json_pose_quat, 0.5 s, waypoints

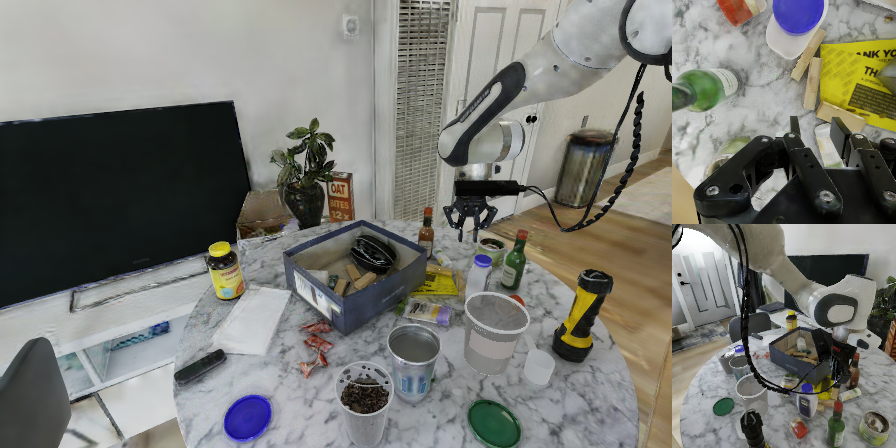R 581 -249 138, -10 8 -99, 78 63 -3, 35. Camera 229 528 591, 68 -58 -45, -66 -75 -5
{"arm": {"position": [0.581, -0.249, 0.138], "rotation": [0.064, -0.432, -0.899, -0.013], "gripper": 0.035}}

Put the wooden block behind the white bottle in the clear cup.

{"arm": {"position": [0.591, -0.246, 0.128], "rotation": [0.080, -0.444, -0.892, -0.038]}}
